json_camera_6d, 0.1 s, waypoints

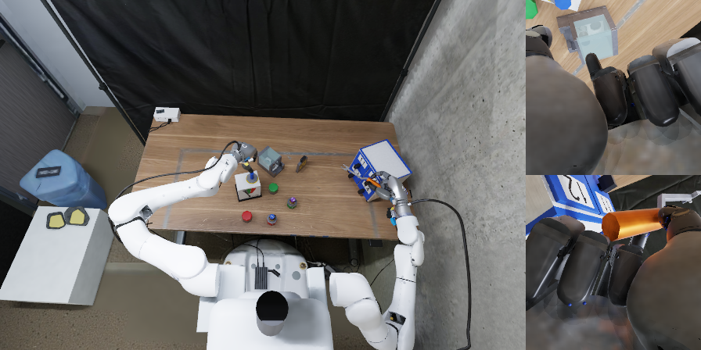R 463 22 1177, -59 -17 79, -61 73 -30, 15, tips -53 -152 225, -52 -176 224, -27 -140 130, -8 -146 122, 9 -152 116. L -50 -42 1229, -1 48 88, 11 -87 48, 41, tips -63 146 219, -63 198 219, -28 152 127, -8 157 118, 9 162 111. Camera 1314, 1 -47 -88
{"right": {"position": [0.463, 0.022, 1.177], "rotation": [0.519, 0.664, 0.538, -0.614, 0.728, -0.305], "gripper": 0.015, "thumb": [-0.053, -0.152, 0.225], "index": [-0.052, -0.176, 0.224], "middle": [-0.027, -0.140, 0.130], "ring": [-0.008, -0.146, 0.122], "little": [0.009, -0.152, 0.116]}, "left": {"position": [-0.050, -0.042, 1.229], "rotation": [-0.993, -0.106, 0.043, 0.113, -0.870, 0.480], "gripper": 0.041, "thumb": [-0.063, 0.146, 0.219], "index": [-0.063, 0.198, 0.219], "middle": [-0.028, 0.152, 0.127], "ring": [-0.008, 0.157, 0.118], "little": [0.009, 0.162, 0.111]}}

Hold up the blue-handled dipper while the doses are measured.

{"right": {"position": [0.502, -0.009, 1.178], "rotation": [0.555, 0.655, 0.512, -0.589, 0.745, -0.314], "gripper": 0.000, "thumb": [-0.054, -0.152, 0.226], "index": [-0.052, -0.176, 0.224], "middle": [-0.027, -0.140, 0.130], "ring": [-0.008, -0.146, 0.122], "little": [0.009, -0.152, 0.116]}, "left": {"position": [-0.050, -0.042, 1.229], "rotation": [-0.994, -0.102, 0.045, 0.111, -0.875, 0.472], "gripper": 0.044, "thumb": [-0.063, 0.146, 0.219], "index": [-0.063, 0.198, 0.219], "middle": [-0.028, 0.152, 0.127], "ring": [-0.008, 0.157, 0.118], "little": [0.009, 0.162, 0.111]}}
